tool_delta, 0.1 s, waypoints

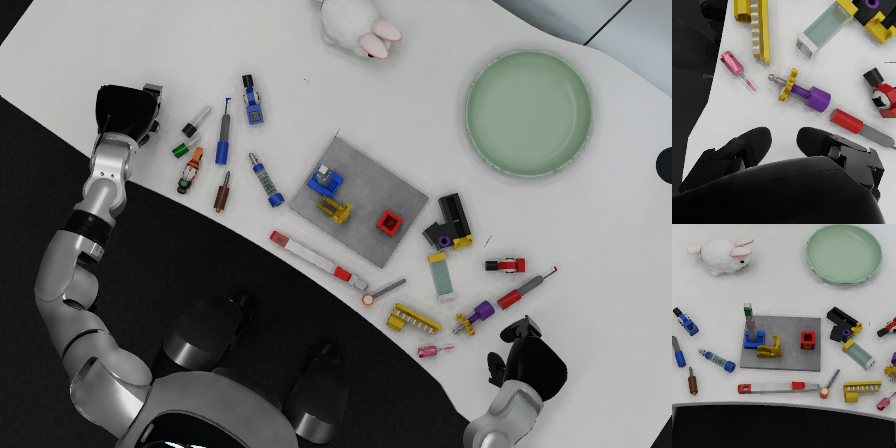R 245 1323 -88, -29 94 18, 51 -1 86, 21, tips -10 61 133, -11 91 131, -47 33 64. L -296 1363 256, 0 100 0, 36 0 93, 23, tips 5 66 124, 7 96 130, 44 39 55. Camera 1392, 0 100 7, 100 0 0

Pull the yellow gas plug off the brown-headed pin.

R500500500500500500498t500499500i500501500 L501499507500500499477t500500500i500501500
